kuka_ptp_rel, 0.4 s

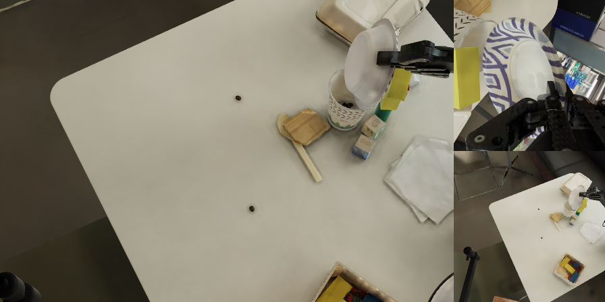R joints -49 46 34 -81 39 103 -49, 692 -79 246, 17 87 -46, -29 49 82, 9. Camera 121 81 1131, 39 6 -92, 16 -99 0

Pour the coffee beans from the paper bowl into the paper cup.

PTP_REL {A1 -0.60, A2 4.03, A3 0.16, A4 3.90, A5 1.21, A6 -3.39, A7 0.36}
GRIP(9.8)
